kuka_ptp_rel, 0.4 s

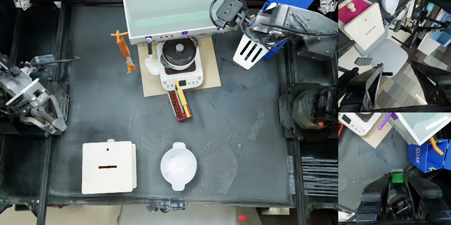R joints -15 -12 8 -15 94 21, 120 -201 268, 26 -8 -96, 78 -57 26, 23. L joints 19 -57 46 -50 74 -54, -104 274 308, -58 -60 -55, 1 -68 74, 54. Camera -177 14 870, 20 0 -98, 2 -100 0

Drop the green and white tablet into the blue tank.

R: PTP_REL {A1 -13.35, A2 -8.72, A3 8.79, A4 -2.83, A5 -6.94, A6 12.35}
R: GRIP(0.0)
L: PTP_REL {A1 -0.10, A2 -0.12, A3 0.09, A4 0.04, A5 -0.07, A6 -0.09}
L: GRIP(54.8)
